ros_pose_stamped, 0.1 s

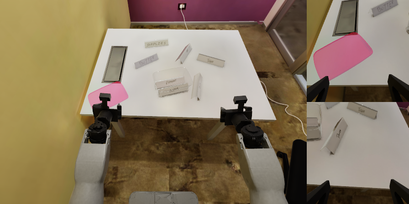R 516 -303 203, 85 -10 -51, -1 -99 17, 80. L 538 278 199, 87 4 -49, -2 -99 -12, 80. Base. Head 0 58. Camera 161 58 838, 53 1 -85, 0 -100 -1
right_pose: {position: {x: 0.5161, y: -0.3031, z: 0.2029}, orientation: {x: 0.870, y: 0.035, z: 0.487, w: 0.076}}
right_gripper: {position: 0.0796}
left_pose: {position: {x: 0.5379, y: 0.2782, z: 0.1988}, orientation: {x: -0.863, y: 0.036, z: -0.501, w: 0.046}}
left_gripper: {position: 0.0798}
base: {forward: 0.0000, left: 0.0000, turn_left: 0.000}
head: {pan: 0.000, tilt: 1.016}

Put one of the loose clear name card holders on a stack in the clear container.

right_pose: {position: {x: 0.5161, y: -0.3032, z: 0.2029}, orientation: {x: 0.870, y: 0.035, z: 0.487, w: 0.077}}
right_gripper: {position: 0.0794}
base: {forward: 0.0089, left: -0.0031, turn_left: 0.000}
